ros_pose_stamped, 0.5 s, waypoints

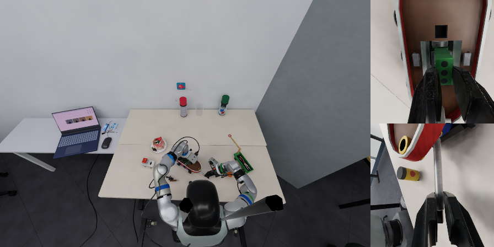R 255 -64 49, -10 81 -58, 58 -43 -69, 9. L 342 66 101, -2 -10 -99, -81 59 -4, 18. Camera -72 47 1008, 63 2 -78, 0 -100 -3
right_pose: {position: {x: 0.2545, y: -0.0638, z: 0.0494}, orientation: {x: -0.840, y: -0.292, z: -0.098, w: 0.446}}
right_gripper: {position: 0.0092}
left_pose: {position: {x: 0.3419, y: 0.0662, z: 0.1007}, orientation: {x: 0.453, y: -0.890, z: 0.041, w: 0.033}}
left_gripper: {position: 0.0179}

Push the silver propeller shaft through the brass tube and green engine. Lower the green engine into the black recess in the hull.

right_pose: {position: {x: 0.2543, y: -0.0639, z: 0.0493}, orientation: {x: -0.841, y: -0.292, z: -0.098, w: 0.446}}
right_gripper: {position: 0.0000}
left_pose: {position: {x: 0.3412, y: 0.0660, z: 0.0991}, orientation: {x: 0.454, y: -0.890, z: 0.042, w: 0.031}}
left_gripper: {position: 0.0000}
